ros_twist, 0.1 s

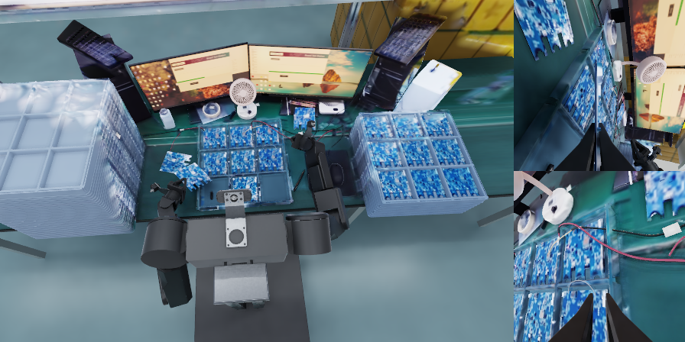R 537 -260 116, 68 40 -62, -1 -84 -54, 11. L 360 245 116, 88 -33 -33, 27 -23 94, 3. Camera -198 -47 1250, 46 -2 -89, -7 -100 -1

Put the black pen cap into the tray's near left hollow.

right_twist: {linear: {x: 0.115, y: -0.121, z: -0.038}, angular: {x: -0.93, y: -0.05, z: -0.18}}
right_gripper: {position: 0.011}
left_twist: {linear: {x: -0.085, y: 0.221, z: -0.063}, angular: {x: 0.29, y: 0.28, z: 0.93}}
left_gripper: {position: 0.000}
